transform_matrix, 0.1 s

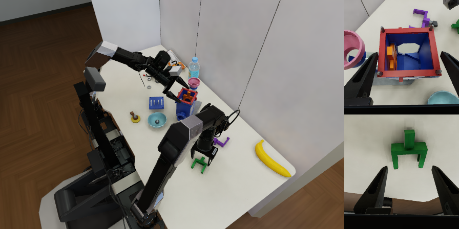R 297 -292 54, -17 -14 -98, 46 -88 5, 69. L 382 -20 173, 48 -71 -51, -83 -55 0, 95. Camera -15 -563 831, 34 54 -77, 85 -53 0
right matrix: 0.870 0.464 -0.166 0.297 0.444 -0.884 -0.144 -0.292 -0.213 0.051 -0.976 0.054; gripper: 0.069
left matrix: 0.282 -0.833 0.477 0.382 -0.430 -0.554 -0.713 -0.020 0.858 -0.004 -0.514 0.173; gripper: 0.095

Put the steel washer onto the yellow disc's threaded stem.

right matrix: 0.871 0.463 -0.166 0.297 0.443 -0.885 -0.144 -0.292 -0.214 0.051 -0.976 0.053; gripper: 0.070
left matrix: 0.276 -0.815 0.509 0.378 -0.420 -0.579 -0.699 0.008 0.865 -0.021 -0.502 0.207; gripper: 0.096
